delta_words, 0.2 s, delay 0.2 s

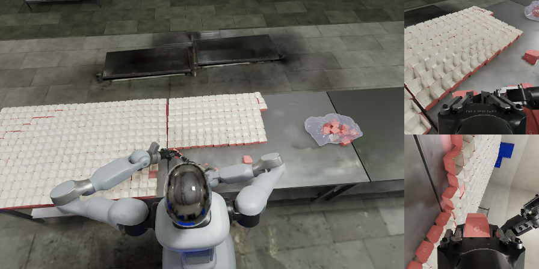R -165 1278 625, -73 24 64, -32 -95 -2, 47. L -161 1228 621, 55 68 48, 73 -12 -67, 16. Camera 1428, 0 85 52, 100 0 0

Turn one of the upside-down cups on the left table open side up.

R right 20 down 4 away 15 tipaway 37 ccw 10 tipright 37 close 3 L right 0 close 1
